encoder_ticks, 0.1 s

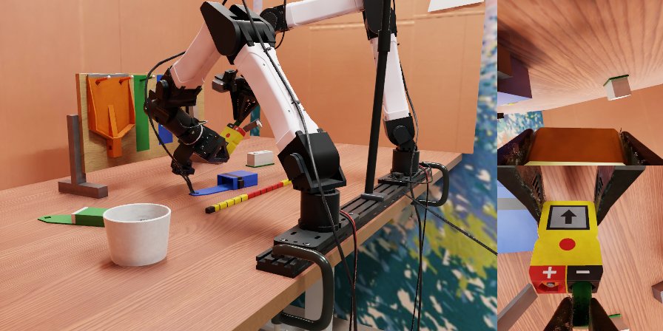R joints 25 102 90 -59 1 -51, 378 -87 163, 30 12 -95, 93 -26 26, 13. L joints -19 130 94 -38 53 -93, 405 -30 71, -10 -81 -57, 94 -27 22, 52. Camera -320 965 277, 53 -83 -19, -84 -54 0
2335,3209,3073,1382,2060,1462,13,1833,3524,3115,1610,2656,985,52

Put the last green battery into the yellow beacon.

2338,3214,3059,1405,2061,1466,0,1833,3524,3116,1610,2656,985,10
